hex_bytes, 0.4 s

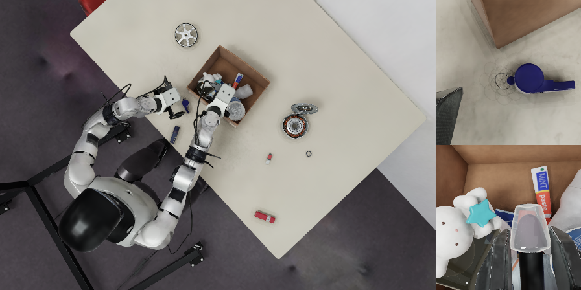R 21 1086 232, 32 59 74, 87 13 -48, 26. L -143 1121 208, 59 78 23, 38 -1 -92, 82. Camera 1186, 0 100 5, 100 0 0

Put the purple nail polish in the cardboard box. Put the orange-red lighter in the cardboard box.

7918118307F47C47F1FED7AB8108167EE7E6815015
